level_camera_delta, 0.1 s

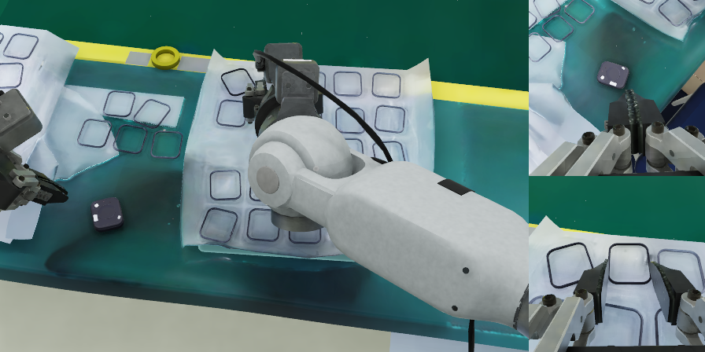R 18 788 772, -3 53 85, 100 0 4, 37. L -211 713 537, 43 84 33, 61 -1 -79, 0. Camera 797, 0 78 62, 100 0 0

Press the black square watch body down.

R498495500500500500513 L500500500500500500500
